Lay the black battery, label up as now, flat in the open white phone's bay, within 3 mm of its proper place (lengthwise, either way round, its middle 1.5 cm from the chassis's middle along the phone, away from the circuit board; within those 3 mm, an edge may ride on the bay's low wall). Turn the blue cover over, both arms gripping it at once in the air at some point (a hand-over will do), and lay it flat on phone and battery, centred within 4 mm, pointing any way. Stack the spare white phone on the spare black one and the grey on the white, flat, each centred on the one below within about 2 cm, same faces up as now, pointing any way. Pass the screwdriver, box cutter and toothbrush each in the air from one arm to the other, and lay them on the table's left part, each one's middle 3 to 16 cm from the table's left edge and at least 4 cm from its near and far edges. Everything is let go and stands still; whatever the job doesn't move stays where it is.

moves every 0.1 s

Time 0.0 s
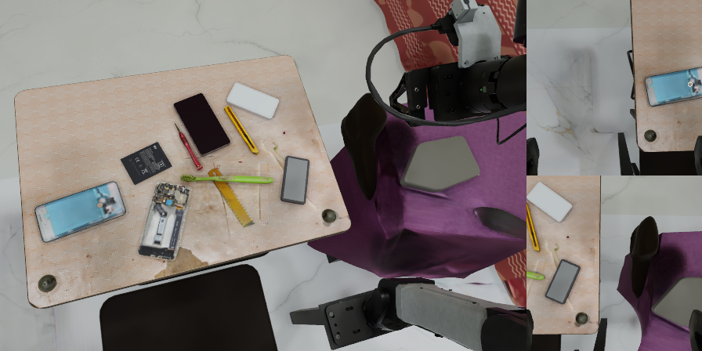C568 R573605322483584551596503528098 L405608277490590542597499526098

L504504503499502500485
L508508506498505500485
L519520515495511501492
L528531523492517502500
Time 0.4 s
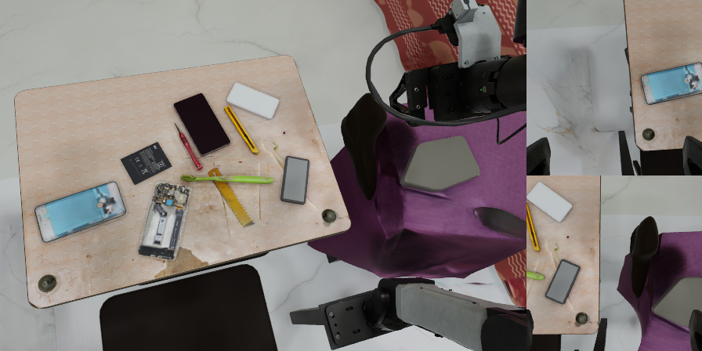C568 R573605322483584551596503528098 L409611279492591540598500520084

L539543533489524503500
L544550539488528505500
L548553543488532506500
L549554545489533506500
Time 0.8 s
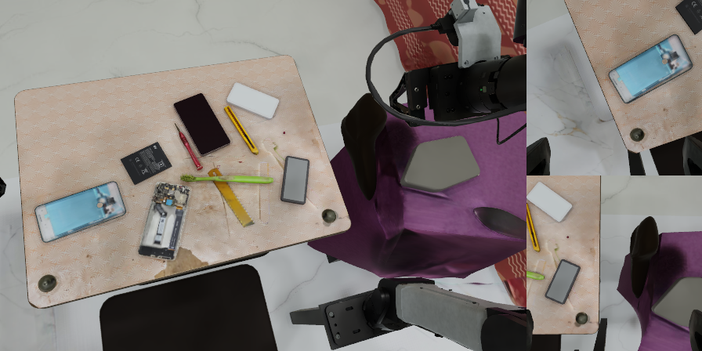C568 R573605322483584551596503528098 L425628290501596527599502488084

L549553545490534506500
L549554545490535506500
L550553544490536506500
L551549546491537506500
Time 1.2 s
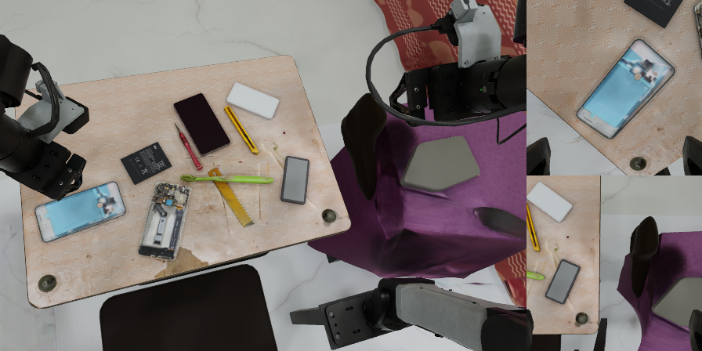C568 R573605322483584551596503528098 L442648303504599510588502453084

L549545545493537506500
L548544542492536506500
L539542532492531505500
L531541524492526504500
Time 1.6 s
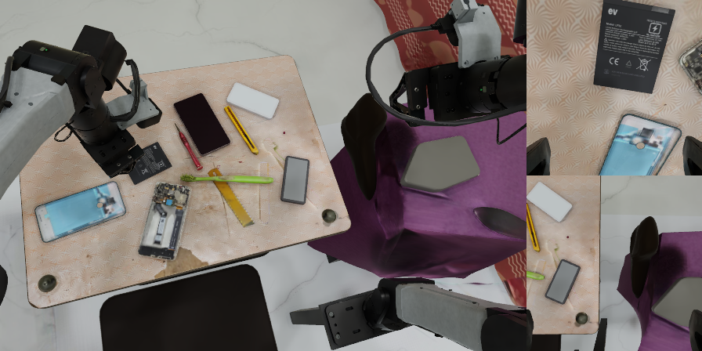C568 R573605322483584551596503528098 L457663318501600504567502426084

L516534508493518504500
L507527501495512503500
L502515497496507502500
L501509497497504501500
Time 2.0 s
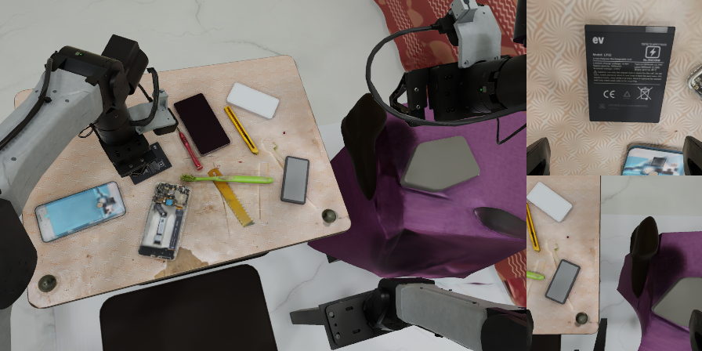C568 R573605322483584551596503528098 L460670320499600501558501419084

L500509495497503501500
L500508495497502501500
L500507494496502501500
L500507493496502501500
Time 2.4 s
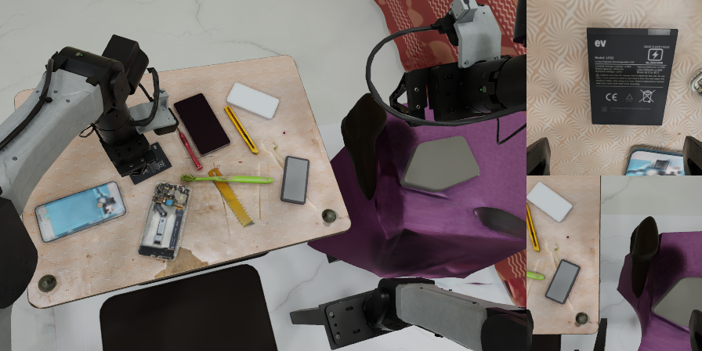C568 R573605322483584551596503528098 L460671321499600502558502418084

L500507493496502501500
L500507493496502501500
L500506493496501501500
L500504494497501501500
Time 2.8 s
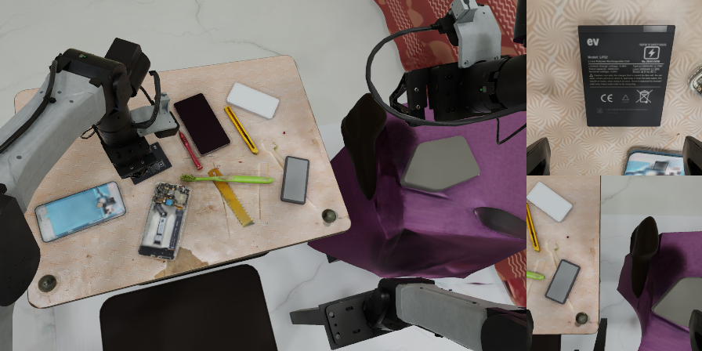C568 R573605322483584551596503528098 L460672320499600499556500417084

L500501496
hold
hold
hold
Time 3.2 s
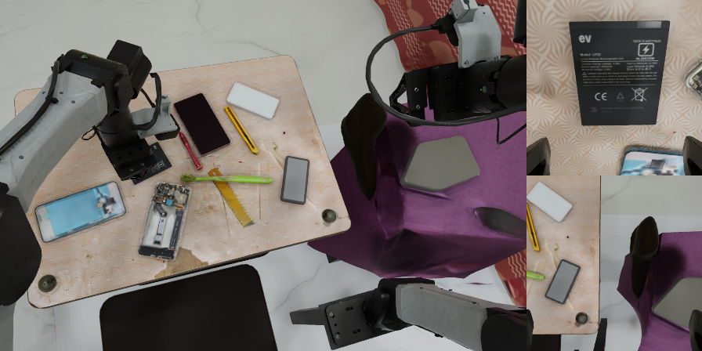C568 R573605322483584551596503528098 L460673319498600498556499417084

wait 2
L502503501
L505506502
L506512502
L505518503
L503521503
L502522505
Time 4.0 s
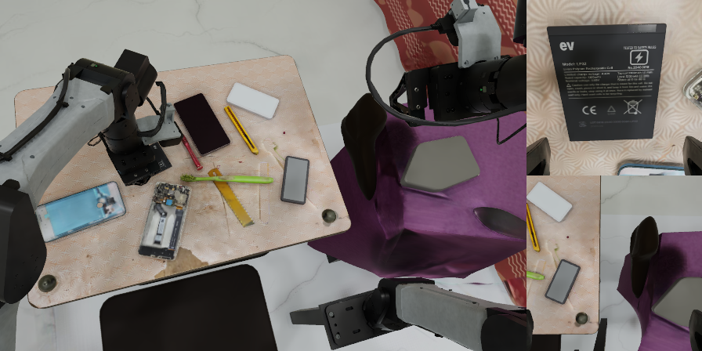C568 R573605322483584551596503528098 L461677318497600496555498416084

L502517506502498499500
L502512508503498499500
L502508507503498499500
L502507507503498499500
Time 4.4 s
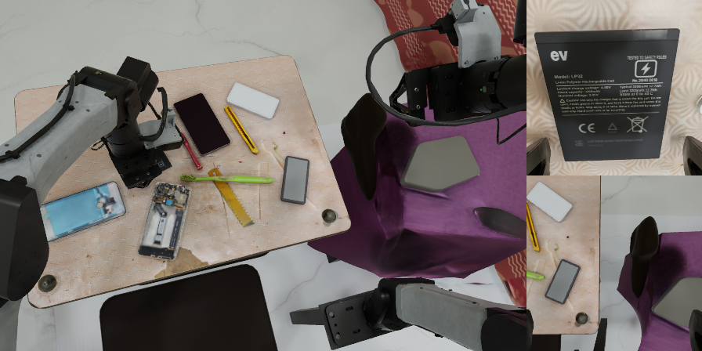C568 R573605322483584551596503528098 L461681318498600496555498416084

L502506505502498499500
L501504505
L501503505
L501503504
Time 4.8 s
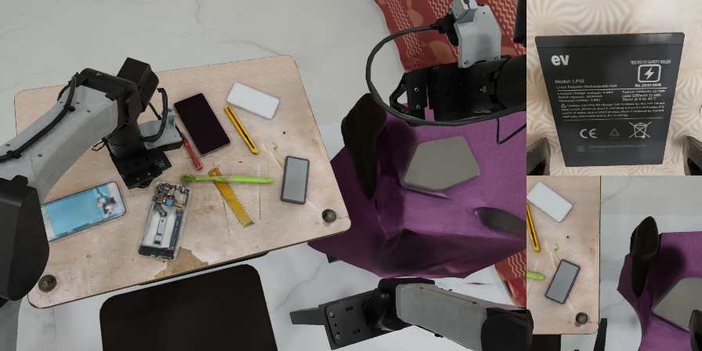C568 R573605322483584551596503528098 L461682318498600497555499416084

L501503504
L501502504
L501502503
L501501502
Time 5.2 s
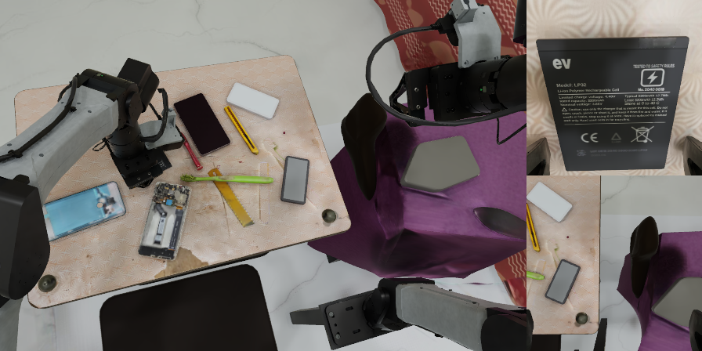C568 R573605322483584551596503528098 L461682319498600497556499417084

L501501502
hold
hold
hold
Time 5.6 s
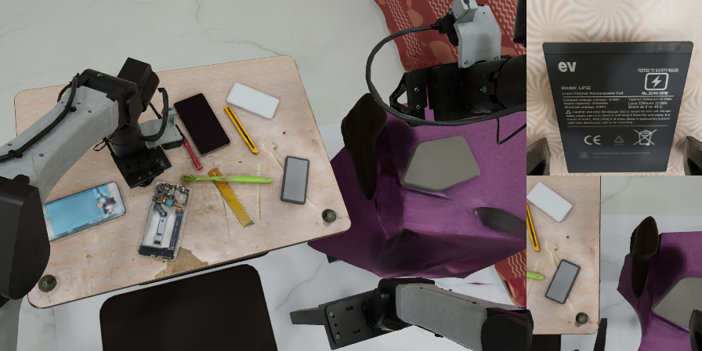C568 R573605322483584551596503528098 L461682319498600498556499417084

L500500500500500500470
L500500500500500500470
L500500499499500500484
L500500499499500500493
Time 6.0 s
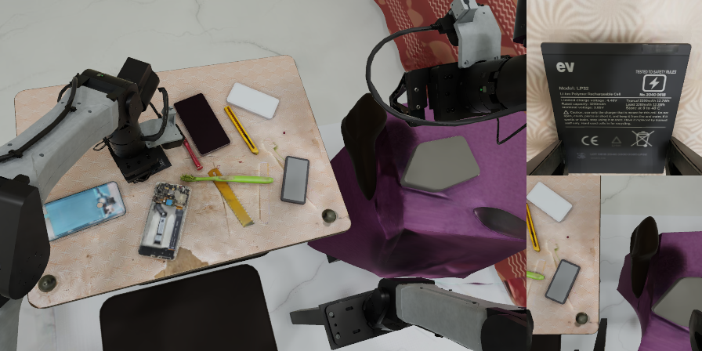C568 R573605322483584551596503528098 L461683320498600499556500417062

L500500499499500500493
L500500499499500500493
L500494499
L500487499
L500470499
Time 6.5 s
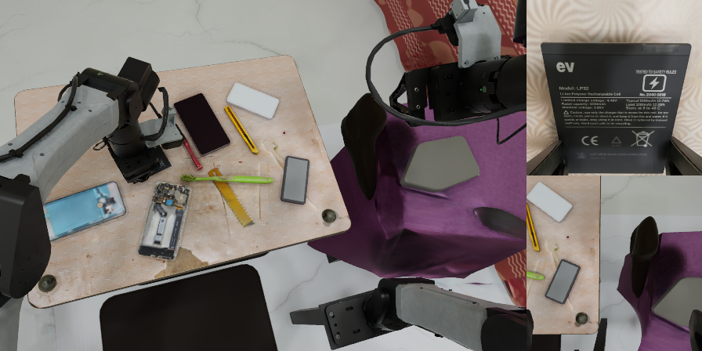C568 R573605322483584551596503528098 L461682319498600497557499418062

L500454499
L502447499502499499490
L502448495502498499490
L505445482501491499490
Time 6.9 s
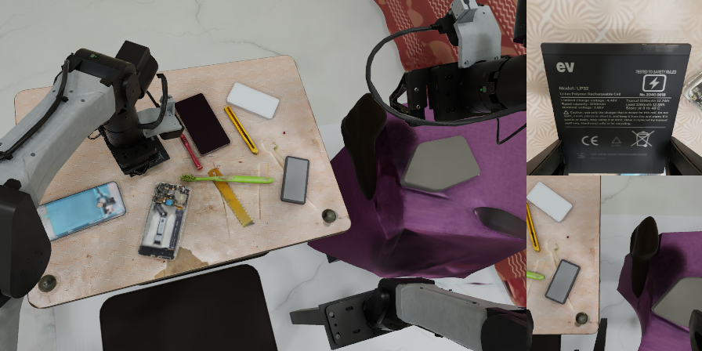C568 R573605322483584551596503528098 L461673319497600495558498419062

L510436475502485499490
L518437463504475499490
L523443455506467499490
L525465445505460499490
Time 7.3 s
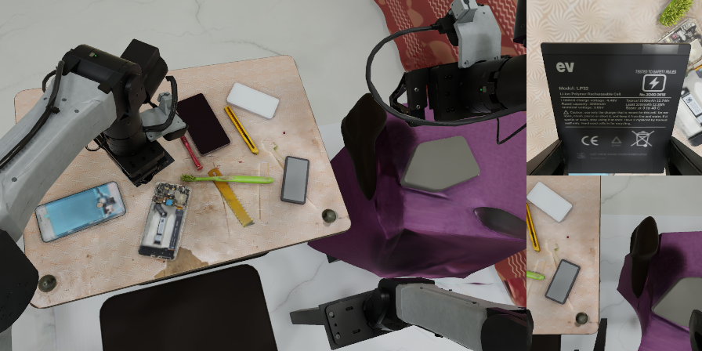C568 R573605322483584551596503528098 L467661308497600494574499433062

L524485442504456499490
L523507449504455499490
L523518459507455498490
L521524473509462498490
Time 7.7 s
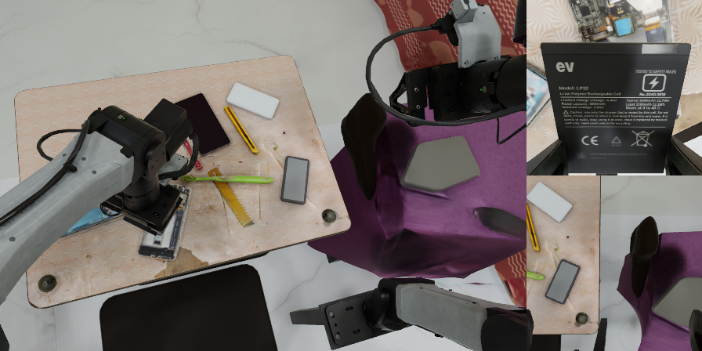C568 R573605322483584551596503528098 L474667288494599489594502466062

L519525485511468497490
L515515500511478496490
L511507508511485495490
L509495513511492495490
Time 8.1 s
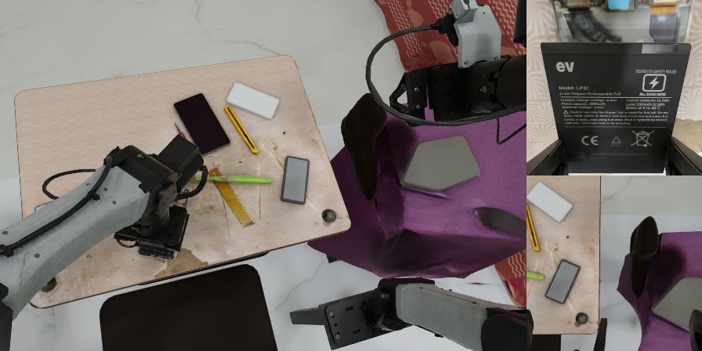C568 R573605322483584551596503528098 L477676284496599491599503486062

L506491511509495496490
L504488508507498497490
L503488506506499497490
L502488505506500498490
